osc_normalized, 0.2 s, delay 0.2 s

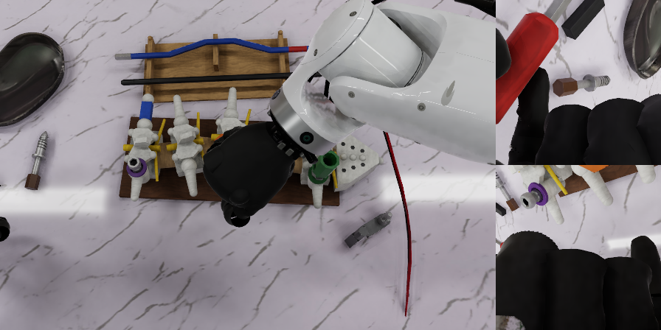R 346 13 123, 12 -2 -99, 41 -91 7, 41, tips -25 -114 211, -14 -165 205, -24 -125 103, -9 -127 94, 10 -120 89. L 300 402 51, 20 26 -94, 80 -60 0, 20, tips -2 146 194, 2 165 186, -15 136 94, 0 136 82, 16 127 79. Camera 151 -2 700, 35 2 -93, 0 -100 -2

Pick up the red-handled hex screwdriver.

[0.000, 0.000, 0.000, 0.000, 0.000, 0.000, 0.05, 0.000, 0.000, 0.000, 0.000, 0.000, 0.000, 0.000, 0.000, 0.000, 0.000, 0.000, 0.000, 0.000, 0.000, 0.000, -0.044, -0.115, -0.007, -0.008, -0.006, -0.469, 0.98, 0.000, 0.000, 0.000, 0.000, 0.000, 0.000, 0.000, 0.000, 0.000, 0.000, 0.000, 0.000, 0.000, 0.000, 0.000]
